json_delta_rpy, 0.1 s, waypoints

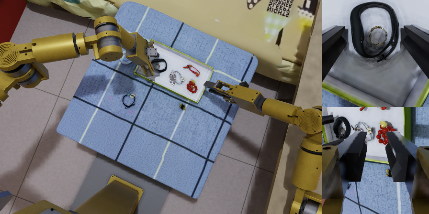R 566 -151 117, 14 63 -76, -12 -75 -65, 21. L 588 76 23, 15 -32 -93, -90 -44 1, 62. Camera 299 -74 1057, 13 6 -99, 42 -91 0

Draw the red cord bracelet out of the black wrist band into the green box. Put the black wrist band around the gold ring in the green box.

{"right": {"position": {"x": -0.2, "y": -0.1, "z": -0.3}, "rotation": {"roll": -0.1, "pitch": 0.0, "yaw": 0.1}, "grip": 0.24}, "left": {"position": {"x": -3.7, "y": 4.3, "z": 36.4}, "rotation": {"roll": -0.1, "pitch": -0.3, "yaw": -0.3}, "grip": 0.70}}
